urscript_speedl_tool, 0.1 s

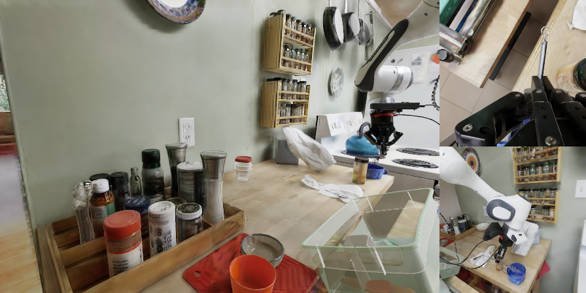R 644 181 817, -14 90 -42, -94 2 35, 5. Camera 310, 0 19 98, 100 -1 0

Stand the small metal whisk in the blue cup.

speedl(in_tool([-0.039, 0.007, 0.043, -0.03, -0.02, 0.01]), a=5)
rq_move(255)
